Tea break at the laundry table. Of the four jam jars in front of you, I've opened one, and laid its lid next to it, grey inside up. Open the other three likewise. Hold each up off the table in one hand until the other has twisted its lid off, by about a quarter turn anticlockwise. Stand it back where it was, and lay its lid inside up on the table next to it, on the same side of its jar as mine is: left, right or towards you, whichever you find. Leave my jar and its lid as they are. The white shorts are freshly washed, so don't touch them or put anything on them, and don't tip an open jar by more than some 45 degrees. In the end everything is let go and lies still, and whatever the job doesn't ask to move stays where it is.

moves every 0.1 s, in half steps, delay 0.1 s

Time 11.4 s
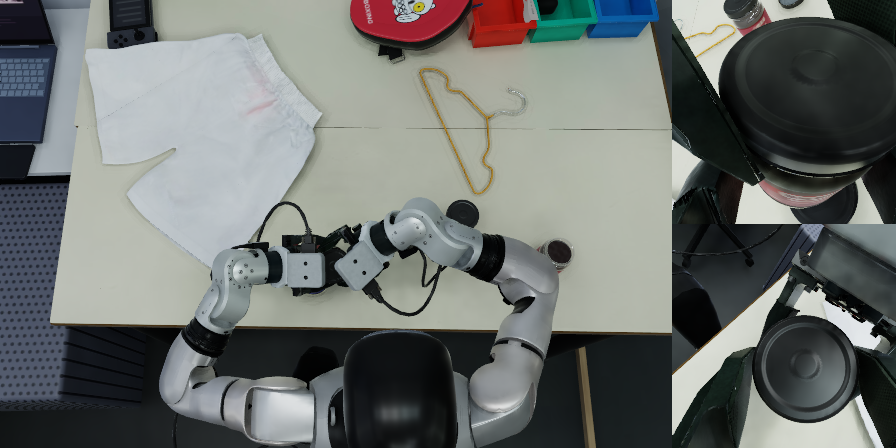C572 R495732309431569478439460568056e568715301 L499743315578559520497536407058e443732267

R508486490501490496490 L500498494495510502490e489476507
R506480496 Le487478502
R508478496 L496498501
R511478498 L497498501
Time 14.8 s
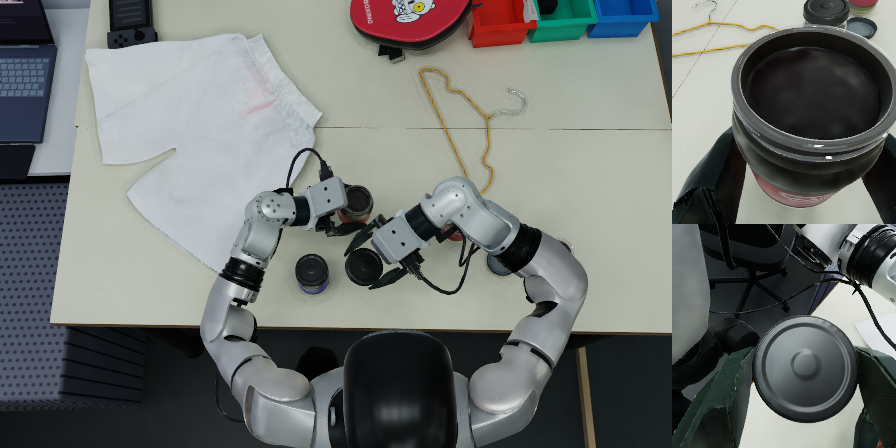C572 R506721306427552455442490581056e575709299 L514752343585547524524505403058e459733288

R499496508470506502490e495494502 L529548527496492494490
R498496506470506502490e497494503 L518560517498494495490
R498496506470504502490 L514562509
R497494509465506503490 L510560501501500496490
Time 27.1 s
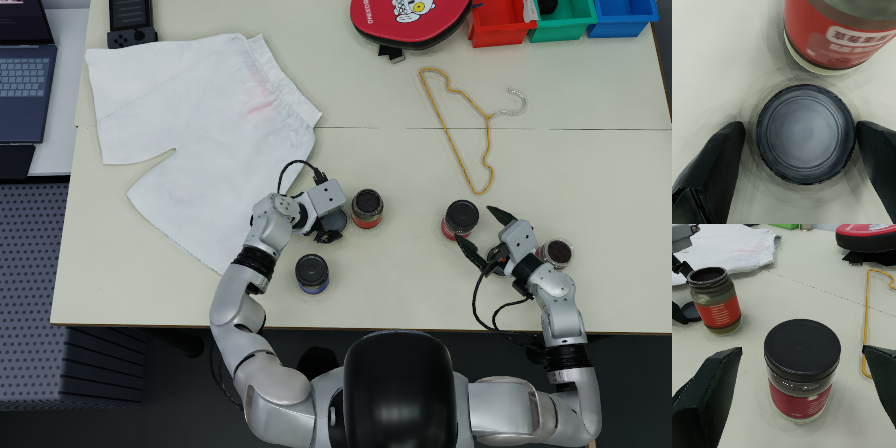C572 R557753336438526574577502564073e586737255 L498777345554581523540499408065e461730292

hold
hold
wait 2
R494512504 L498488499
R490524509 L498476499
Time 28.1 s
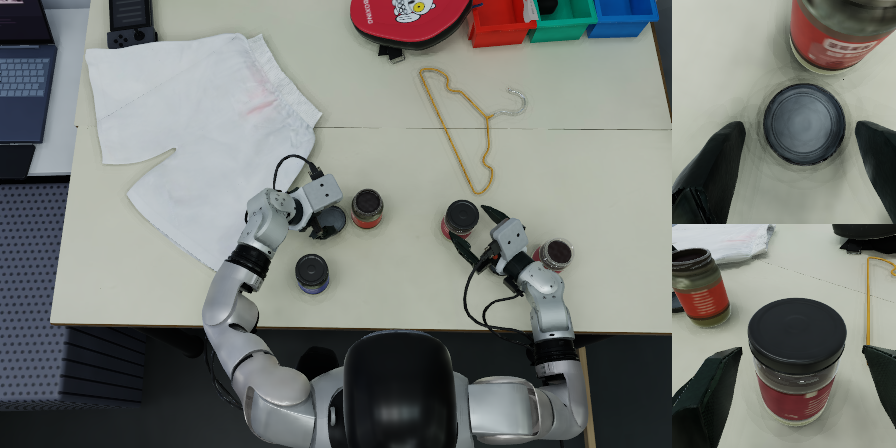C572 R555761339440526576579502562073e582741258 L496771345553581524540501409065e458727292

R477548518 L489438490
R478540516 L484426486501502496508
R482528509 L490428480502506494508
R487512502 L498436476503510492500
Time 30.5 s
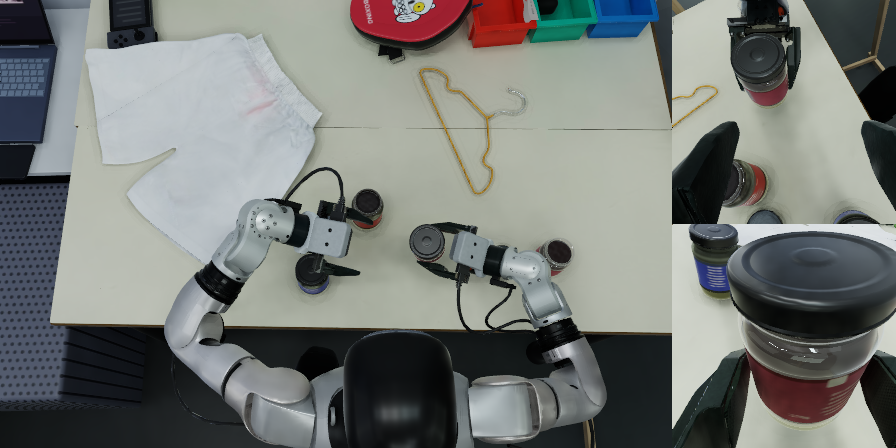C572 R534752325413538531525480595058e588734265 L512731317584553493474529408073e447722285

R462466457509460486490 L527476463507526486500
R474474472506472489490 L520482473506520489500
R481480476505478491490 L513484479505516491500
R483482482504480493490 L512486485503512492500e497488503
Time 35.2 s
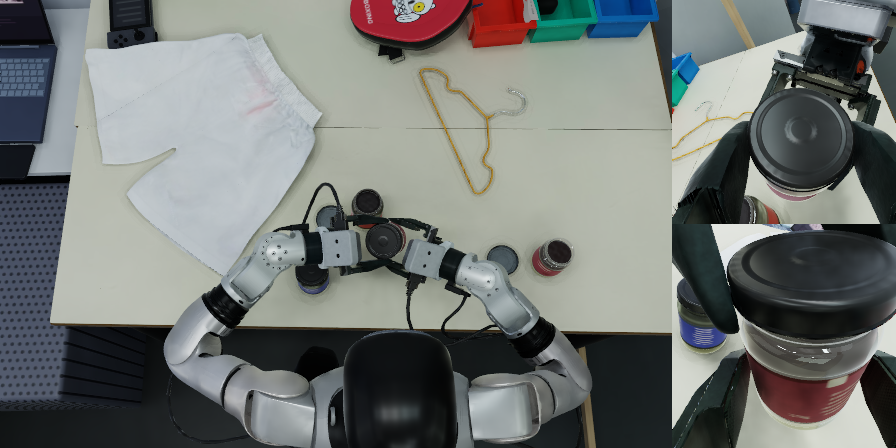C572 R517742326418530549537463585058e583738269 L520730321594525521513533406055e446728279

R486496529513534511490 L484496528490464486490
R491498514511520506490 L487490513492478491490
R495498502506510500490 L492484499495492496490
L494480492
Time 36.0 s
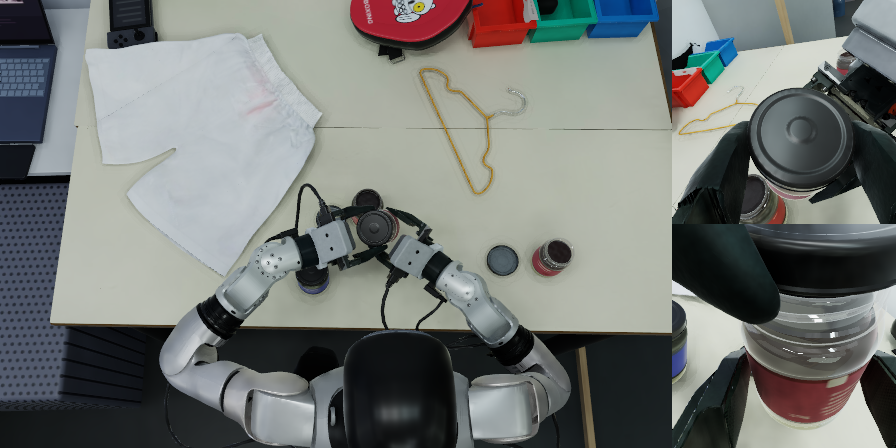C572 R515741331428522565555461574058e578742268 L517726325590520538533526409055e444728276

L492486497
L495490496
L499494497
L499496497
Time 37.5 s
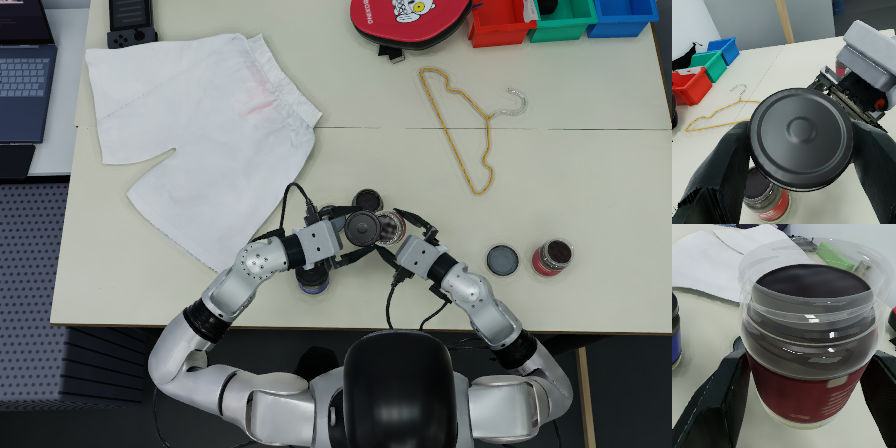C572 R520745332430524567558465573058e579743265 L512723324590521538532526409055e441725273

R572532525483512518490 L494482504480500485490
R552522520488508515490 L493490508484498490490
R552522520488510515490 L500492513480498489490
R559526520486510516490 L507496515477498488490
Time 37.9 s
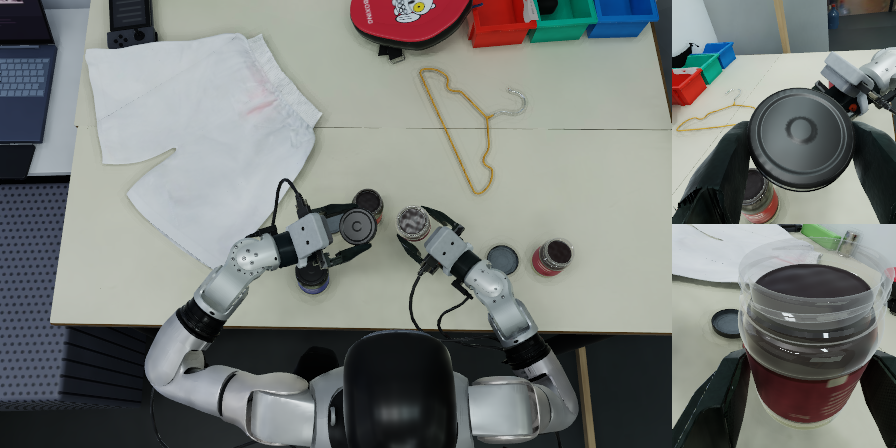C572 R530751336433525570566476572058e580742261 L510720324592518536533516407055e441723273

R572534525483514518490 L511496518472498484490
R555524519487510514490 L508504513476498490490
R555526519488510515490 L507504515476498490490
R557530518486510516490 L509502516475500487490
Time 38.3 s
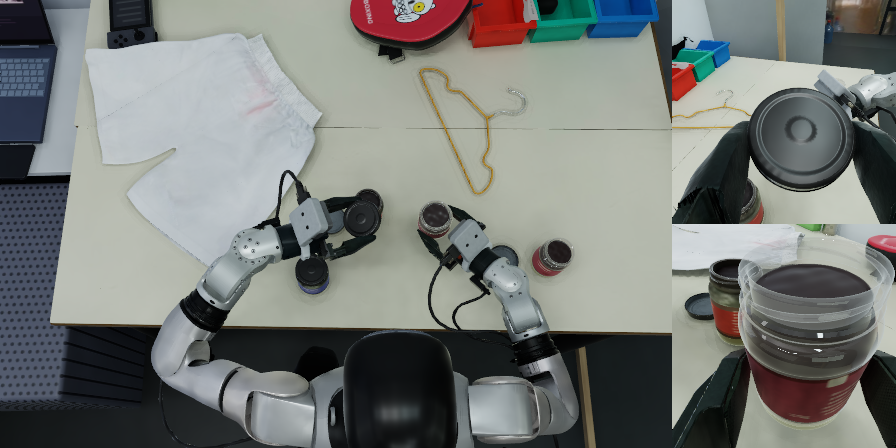C572 R540757339436526572572488568058e580742260 L512718326593516534535502406055e443724276

R570538524483514518490 L511500518472500484490
R551520517491510514490 L506502513479498488490
R533528514496506511490 L509500516473498487490
R522538510499502510490 L514496522466498482490
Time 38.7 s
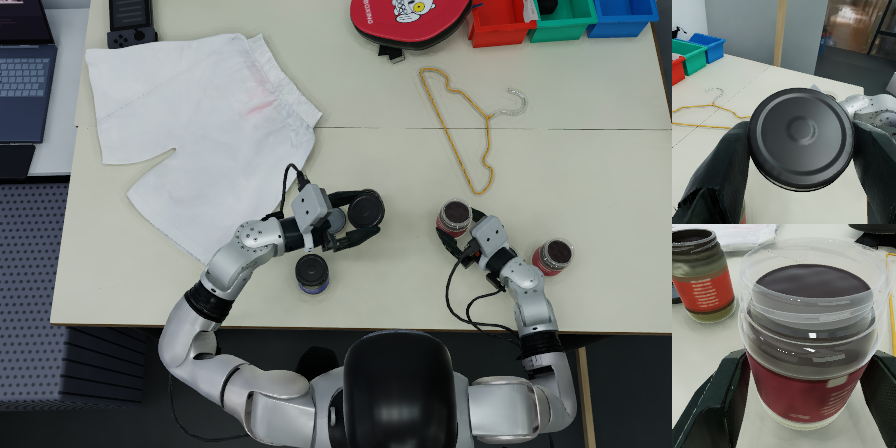C572 R549764341439528574577498564058e580743261 L514717329594513533534486407055e445725280

R516538508498502506490 L520494528457500477490
R509528503 L518498527453500477490
R502508501 L518498527453500477490
R501498504 L519500525453500476490
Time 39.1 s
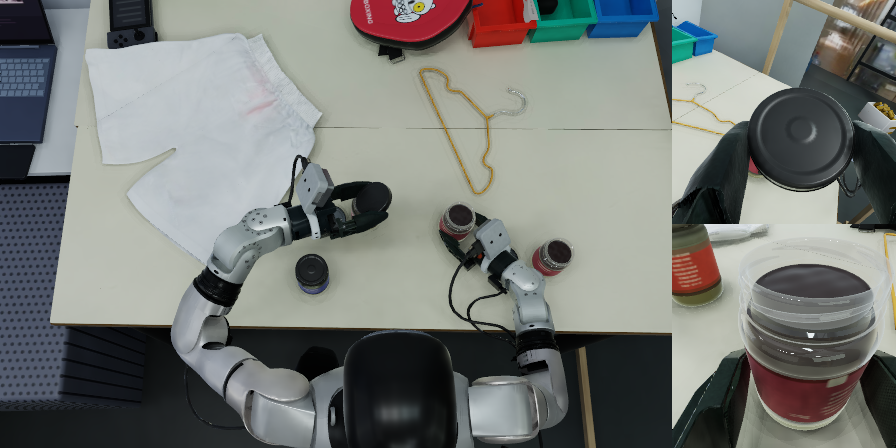C572 R552771342440528575578501563058e577744262 L517715333595508531531462413055e449726285

R501498503502498501519 L521506526455500476490
R502498501499498502519 L521512526455500476490
R502498501499500502517 L521514526455500476490
R505504498 L521516526455500476490e543524517
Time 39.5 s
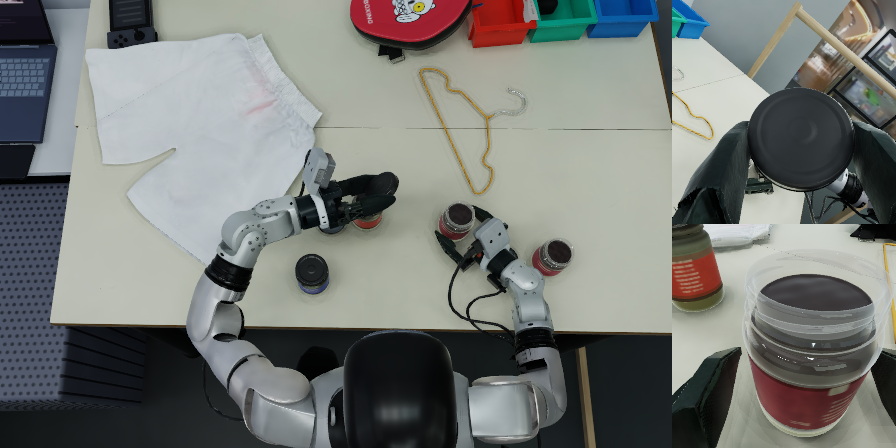C572 R551770343439526575577500563075e577744263 L520716338595502530524436427055e454727288

R508480494 L521516526455500476490e547526516
R510454491 L521512526458500475490
R510428491501500503500 L512512525463498479490
R505418491502498505500 L516510520467500480490
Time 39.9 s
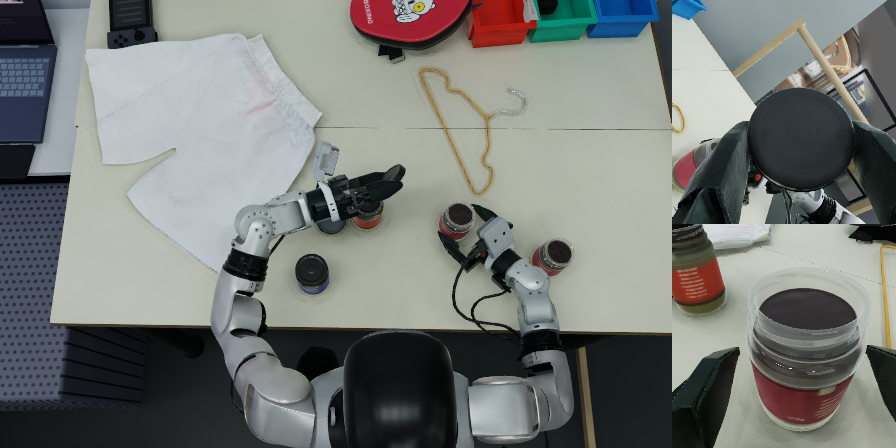C572 R552765342439527574577500563076e580742261 L523719342595496532514417447055e461731291

R506416489502498505500 L516504516472502484490
R490420499509494516500 L519506517467502480490e545512511
R475422511519492525500 L523508520463502479490e553514512
R463428521526488534500 L522510522460502476490
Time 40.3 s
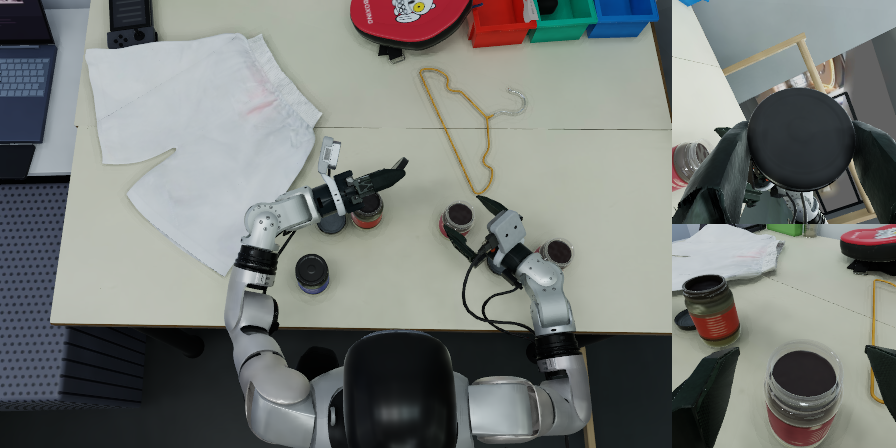C572 R552752341435521574575501566076e583740260 L526721346594491534504407464055e466733293

R460428524530486536500 L516518527458500479490
R460434524530486536500 L522512522458502475490
R463440521527486532500 L525508519462502476490
R475460512518490521500 L519504513474502485490
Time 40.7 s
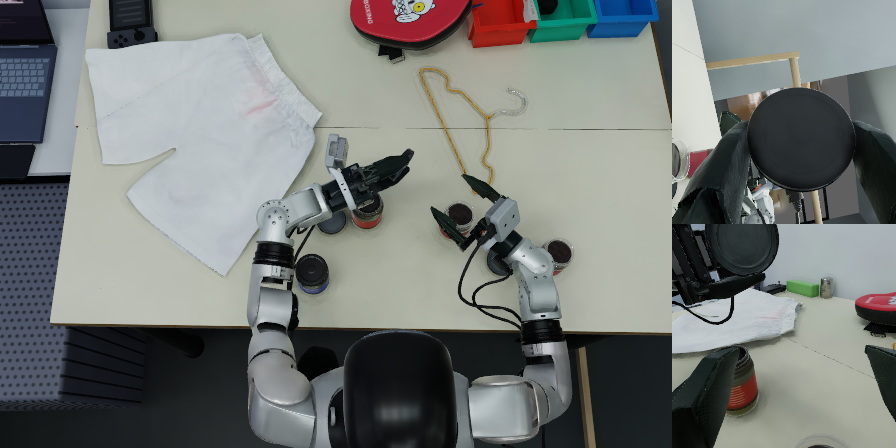C572 R544739345428493569569504572076e578743266 L529724351592487538490401489055e473734294

R480468510515492518500 L516502510479504487490
R480470508513492517500 L516500508483504488490
R480468510515492518500 L521500505483504488490
R484474509512492515500 L520500505486504491490
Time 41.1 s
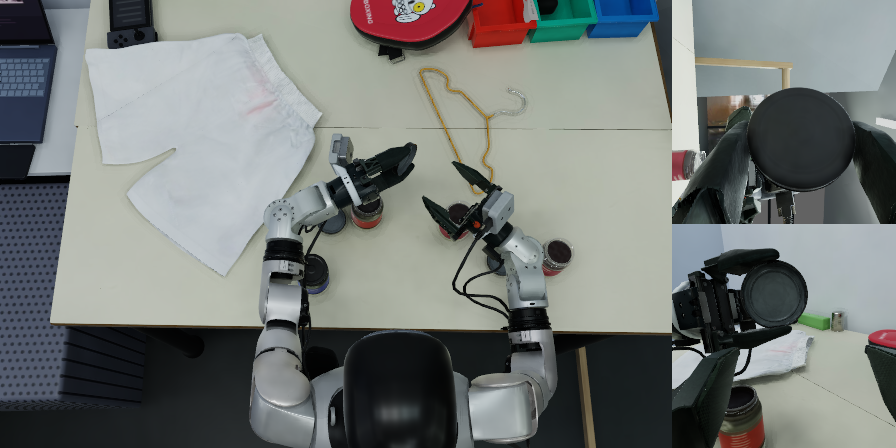C572 R540733348426479564565504576076e574744271 L530725354590484541481402504055e478733295

R485480507509494511500 L518498502489504494490
R488484504507494511500 L515498499491504495490
R489486502508496509500 L516496497493504496490
R488484504508496509500 L515496499493506496490e523490506
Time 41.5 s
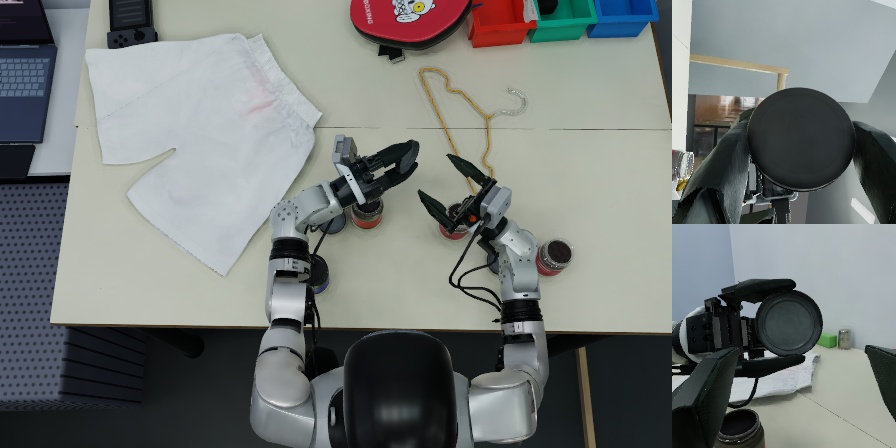C572 R538729349426470560562504578076e572744274 L531726356589484543477403511055e480733296

R488482504508496509500 L517498500493506496490e523488508
R488484504506494508500 L518500498494506498490
R493490502504496506500 L514504496
R496494501 L515498493
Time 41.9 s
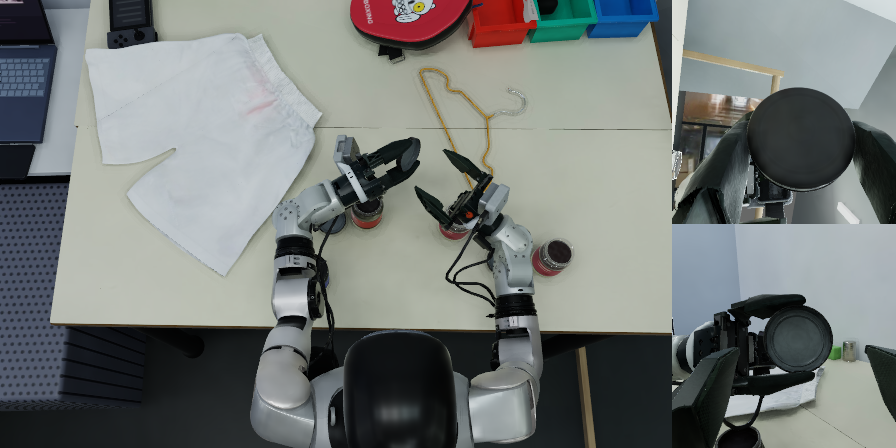C572 R536727350426465558560504580076e570744276 L531726357588482544473405517055e482731297

R496496499 L516496491504506501490
R496496501 L515492493504506501490
R496496501 L515494493503506503490
R496496499 L511498493
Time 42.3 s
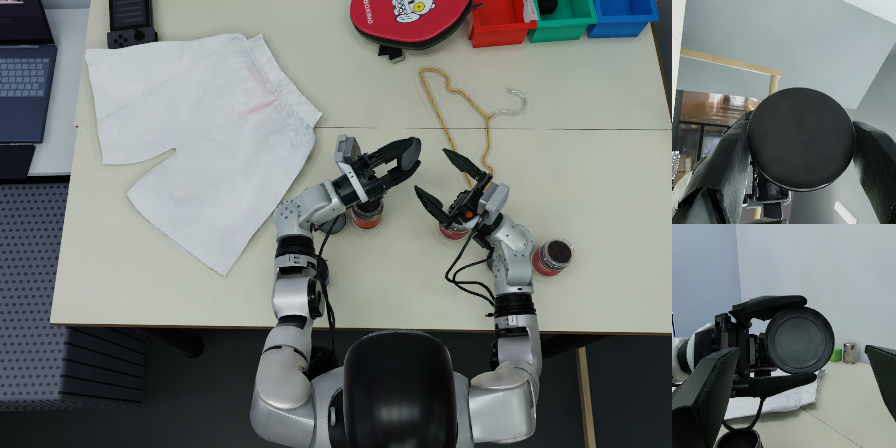C572 R536727350426465557560504580076e570744276 L532726357588482543472405517055e483731297

R496498499 L508500496
L503496497
hold
hold
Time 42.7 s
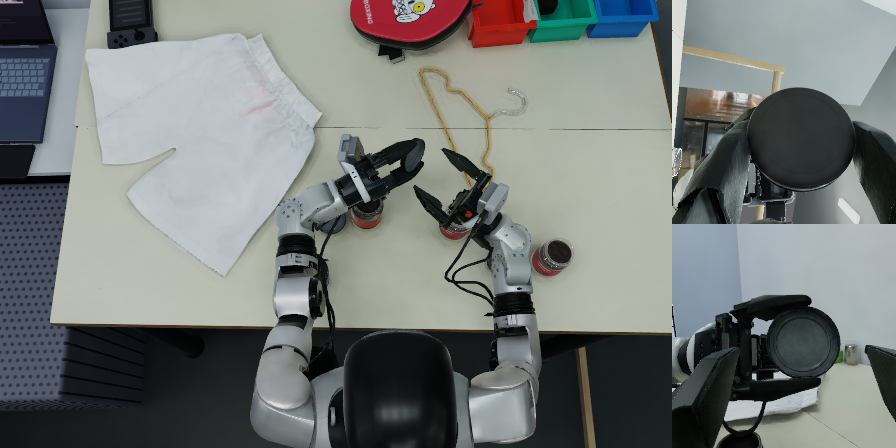C572 R536727350426464557560504580076e569744276 L533726356589483542474405516055e483731297

hold
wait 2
R493500508
R487498514
R474498527
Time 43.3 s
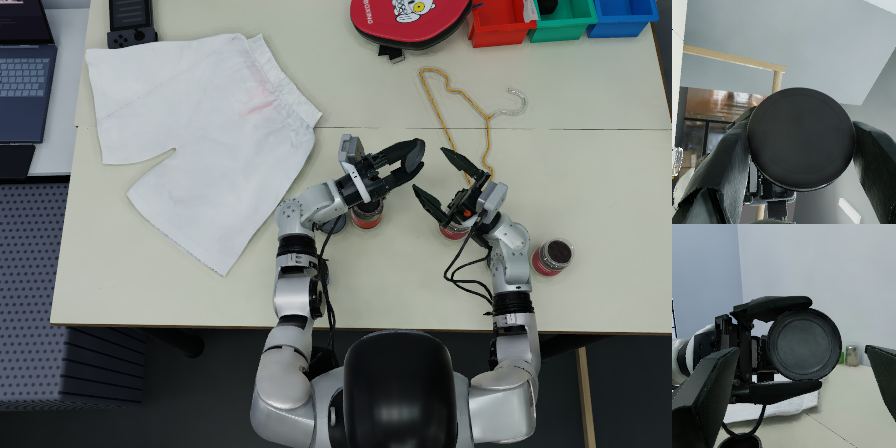C572 R535726350426463556559504580076e569744277 L533726356589483541474405516055e483731297

R463500534
R464502530
R473506523
R487506513498502495460 Le513498500
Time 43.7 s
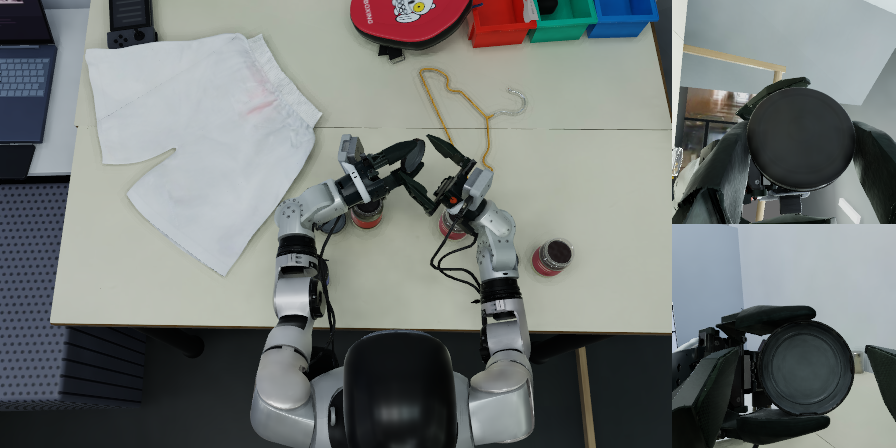C572 R529724355426462556559504581076e565743282 L533726356589483541474405516055e483731297

R494506506499502496460 Le513498500
R497504501499500496460
R498504499499500497460
R500504500499500497460
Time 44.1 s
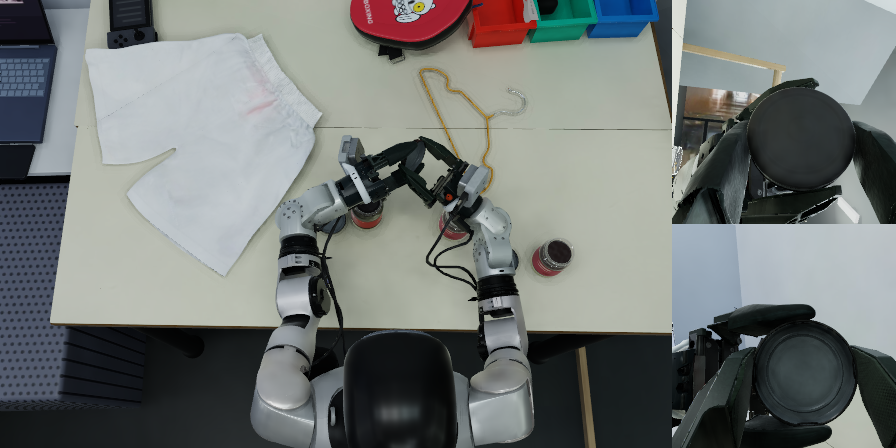C572 R528725356426463557559505580055e564743283 L533726355589482541474405516055e484731297

R500504500499500497460
R500504500 L501500503500500500519
R500504500 L501500503500500500519
L500498500500498500516
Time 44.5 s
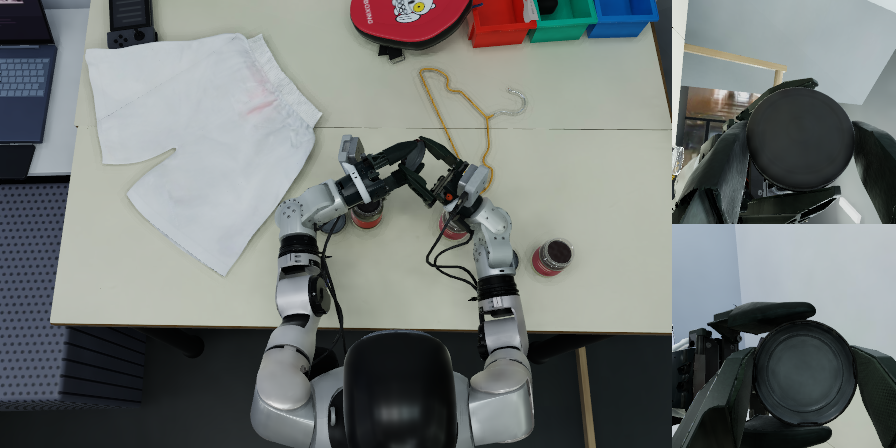C572 R528725356426464557559505580055e565743283 L533726356590483541474405516064e484731297

hold
L498496499
hold
hold
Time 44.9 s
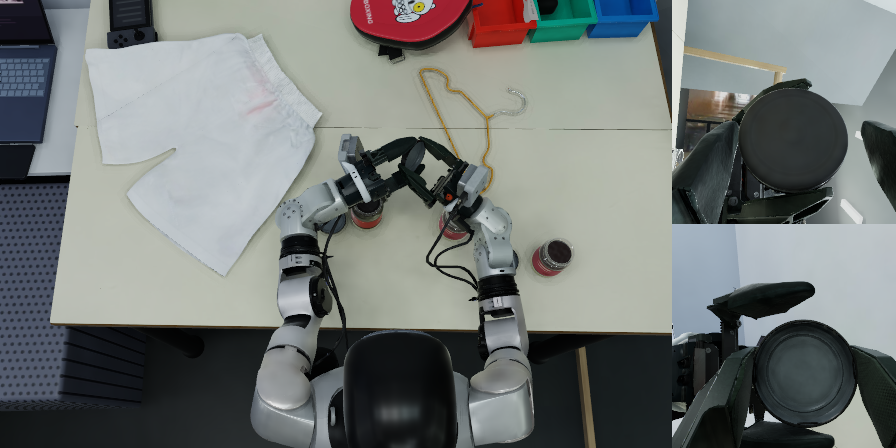C572 R528725356426464557559505580055e565743283 L533725356589483542474405515072e485731297

R510498491499502497490 L488508498
R522496480497502497490 L475512500502502501500
R521510469486508491490 L459516490510502508500
R517526468475514485490 L450520485516502514500
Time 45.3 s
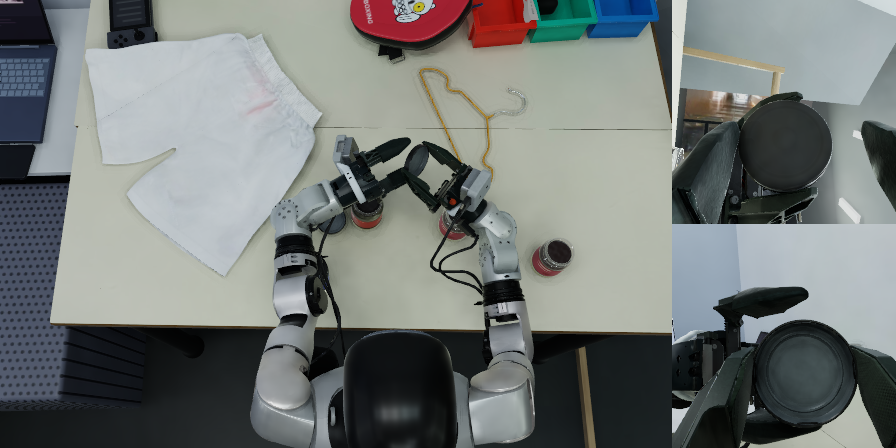C572 R530726354425468558560504580055e567743280 L530726356589482542474405515073e483731297

R504534463470518481490 L459514467528504522500
R495540465467518480490 L462514464535502529500
R493546466465520478490 L470508458540502531500
R495550466463520477490 L469508460540502531500
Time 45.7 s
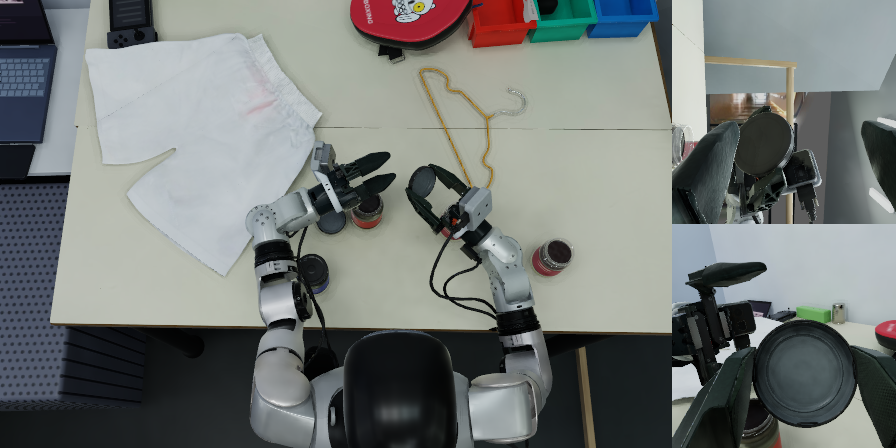C572 R532734348430488570570510571055e573745270 L522729352591487540485401500073e477734295

R495552466463520477490 L467508461540502531500
R497554465463520477490 L467510461540502531500
R498556463463520477490 L469510460540502531500e446514467
R500558462462520476490 L469510460540502531500e442512465
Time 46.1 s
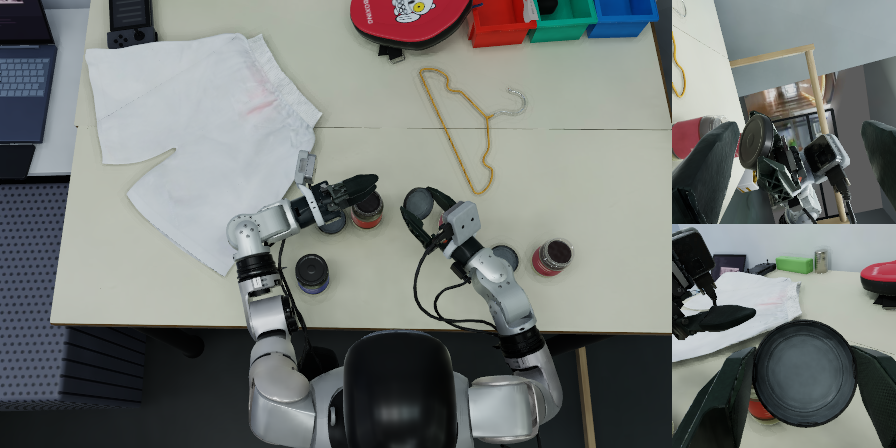C572 R531742342439514578579512560055e576745264 L515731345593495537503403477073e471738290

R500562468462520476490 L471506461539502528500
R500566475460522476490 L476504460540504526500
R501572484460522476490 L468512464541500529500
R501572490460520476490 L465514465540500531500
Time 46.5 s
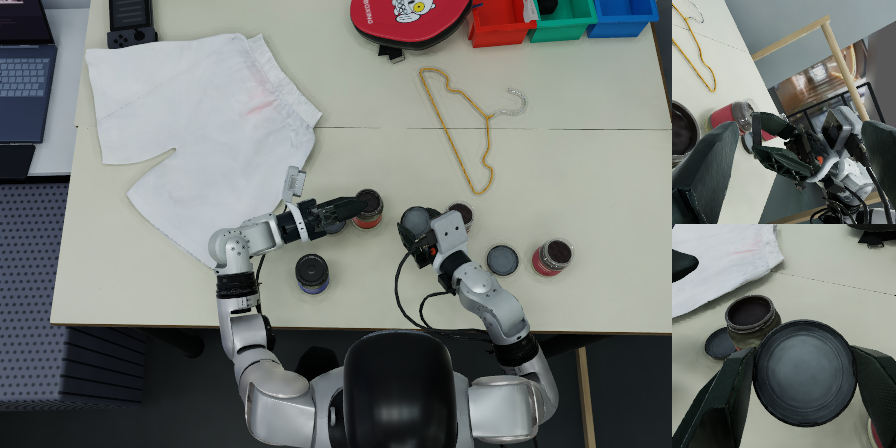C572 R531752337453539579588512546055e574746265 L510734338594503535519412456073e462740283

R503576492460520476490 L465518467541500529500
R504580493458520475490 L462522468541498529500
R505580491458520475490 L462528468543498529500
R505580491458520473490 L462526468543498529500
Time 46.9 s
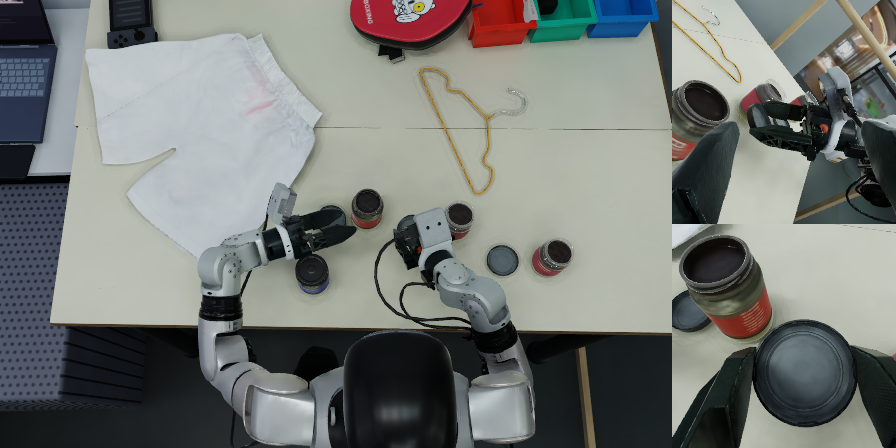C572 R531763337470561574594507533055e565748270 L504738331593511535532428438073e454740275

R505570491465516479490 L460526469543498529500
R505562491474510485490 L460526469543498529500
R506544494484506490490 L459526471545498530500
R501530496493502496490 L459526471545498530500
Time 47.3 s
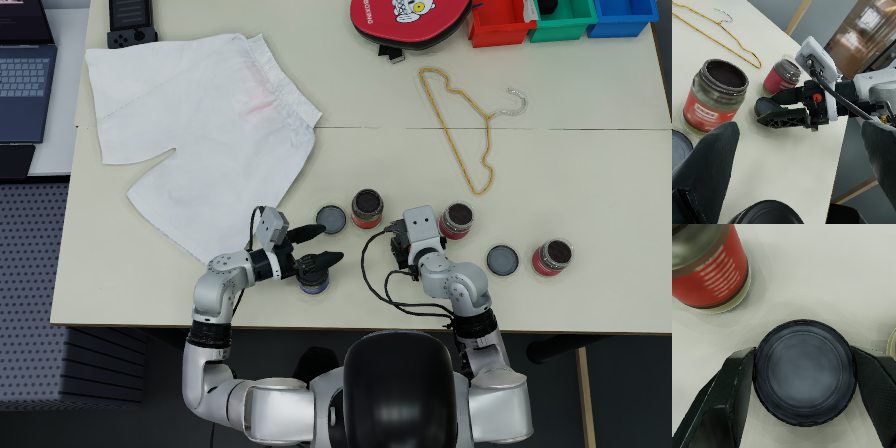C572 R532774336483576563597502524055e558749274 L498744324591518537541450424073e449740264

R496514499 L457526472545496530500
R494508498 L457520477541496529500
R495508496e512496502 L465512486534496524500
R497506497498500499514e514496503 L470510490529496520500
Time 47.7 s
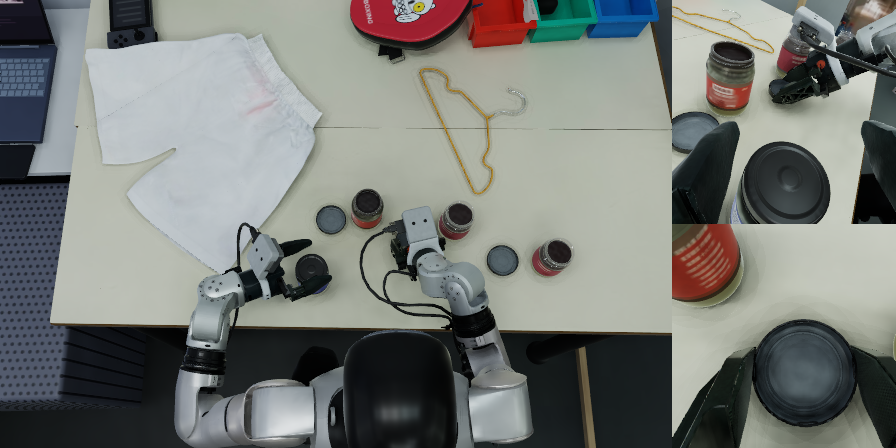C572 R533776336485577563597500523055e559749274 L493749318588523541546473415073e448739254

R495506496497500501512 L472510490523496519500
R490498499499498502510 L472510490520496515500
R496498501 L475508492516496514500
L477510492514494513500
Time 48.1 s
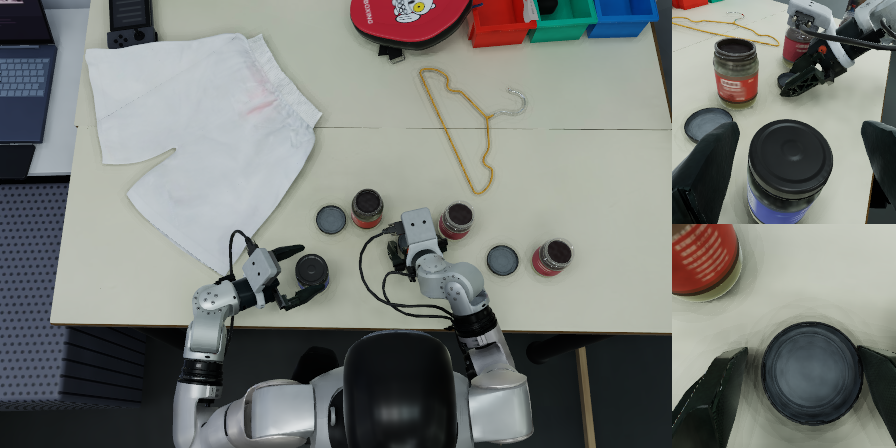C572 R532777336485577562597500523066e560748274 L490751316587524543547488413073e448739250

L480508495509494510500
L480506495511496510500
L479508495511496510500
L479510495509494510500
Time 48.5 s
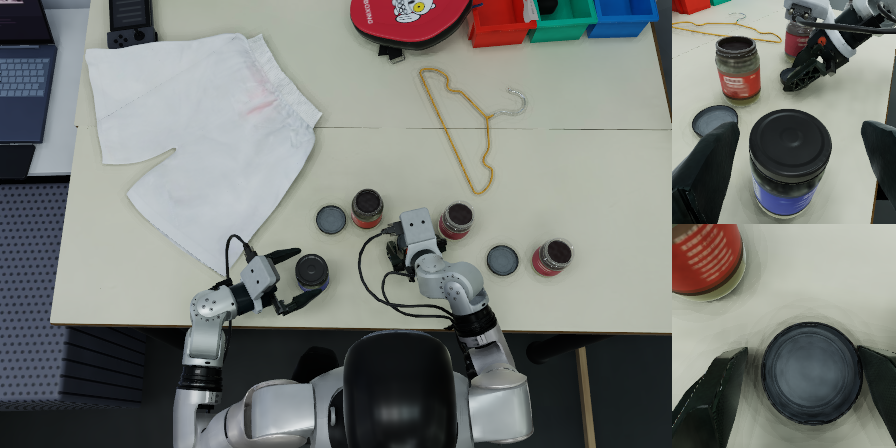C572 R532777335485577562597500523066e560748274 L489752315586525545547495412073e448739248

Re511496504 L482508498506494506500
Re511496504 L485504499504494506500
L485504501502494505500
L485504501501494504500
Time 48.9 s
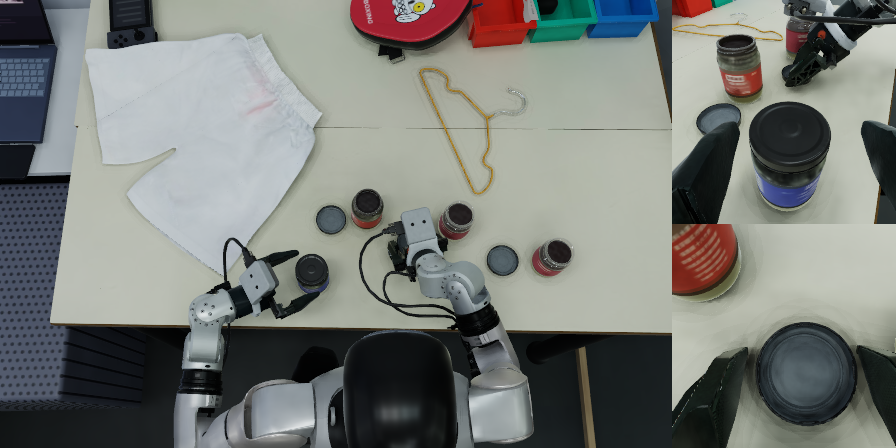C572 R532777336485577562597500523066e562748275 L488753314585526546547499412073e448739247

L487502502501496504500
L489502501
L494502500
L496502501
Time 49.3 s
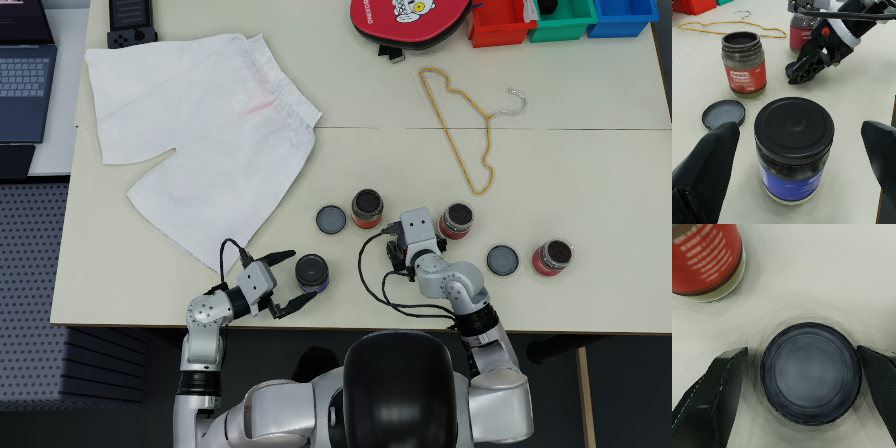C572 R532777336485577562597500523066e561748275 L486753314584527547549500413073e448739246

hold
hold
hold
R500492500 L503512503
R500482500 L508524507
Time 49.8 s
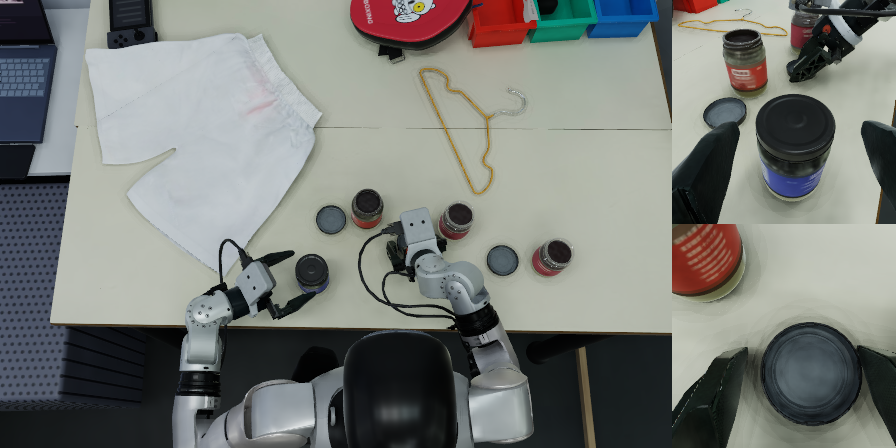C572 R532777336485577562597500523066e561748275 L486753314584527547549500413073e449739246

R492464497504492501500 L520548511
R485452495508484503500 L529566514
R487464494506486502500 L522552510
R482464490508480501500e525488515 L521548507
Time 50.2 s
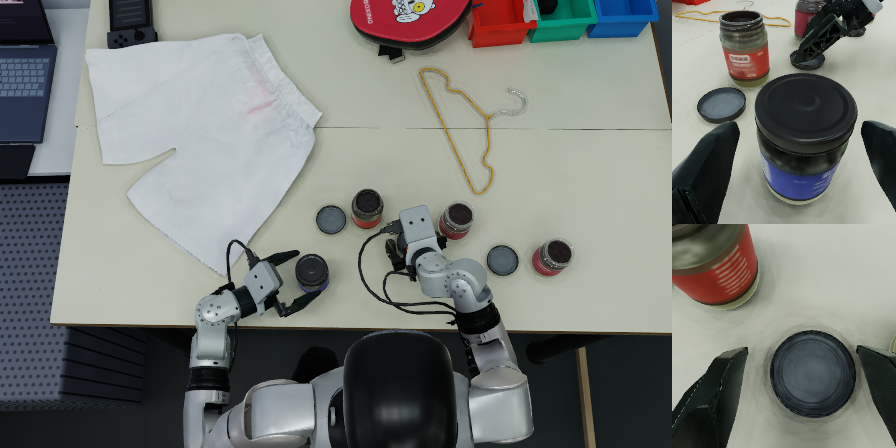C572 R531771335482576563596500528066e561747276 L488761316583527548550500413073e451742248

R475458487511472499500e534482518 L523548508
R462448483515462501508 L523542508
R452448479513458505508 L518530502
R457450479514458503500 L513514500
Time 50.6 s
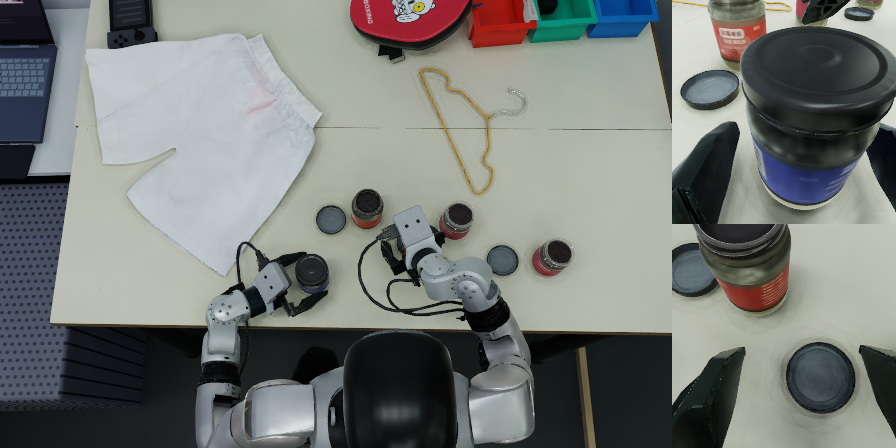C572 R527764334472571564590497543071e566744279 L491769318583528548550500413073e454745250

R459450478515458501500e538466526 L510504501
R459450478515458501500e539460528 L508500501
R459450478514460503500 L510498501
R453450477513460506500 L511498499501502498460
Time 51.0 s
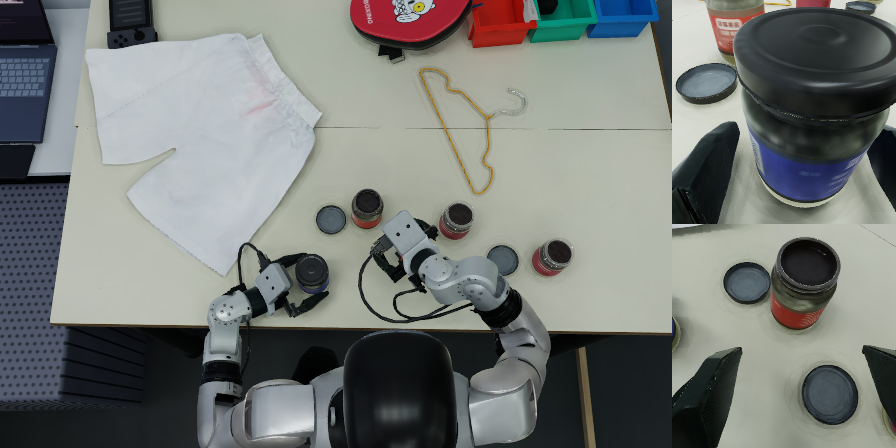C572 R520755331456566561577491564073e572738284 L491770318583528548550500413073e455745251

R460450480514460503500 L511498499501502498460
R465448484516460501500e524454527 L506498500501500498460
R470448488519462500500e525452525 L506498500501502498460
R468448489518464502500 L504482501503500499460
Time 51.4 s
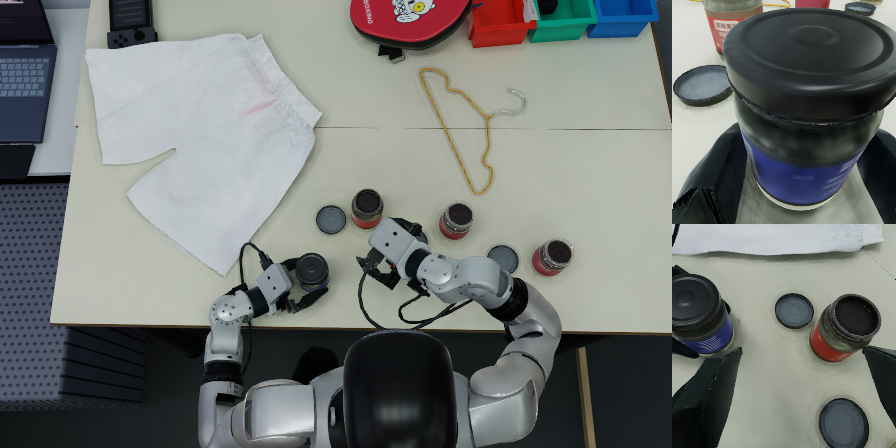C572 R512746326440560552557487581073e574732289 L492770318583528548550500413058e455745251

R462448487516464503500 L503466503504498501460
R467446491518464504500 L504436514517492506490
R469446492518464504500 L502412526528486510490
R468444493518466502500 L503402535538482513490
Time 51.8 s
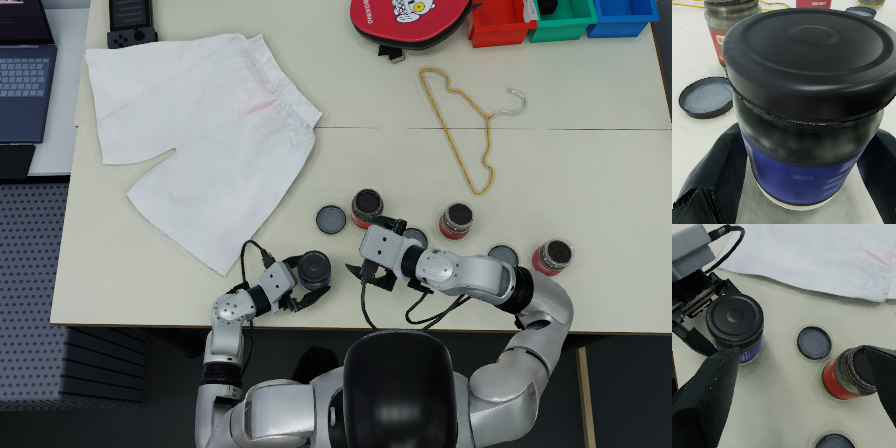C572 R506738322427556540536480591073e576725293 L493765319582528550551504414058e454745250

R466444495518466502500 L502404537541478516490
R470448496518468504500 L502408539542478519490
R474450502518470504500 L502410537542478519490
R482458504516478503500 L500426530533482515490
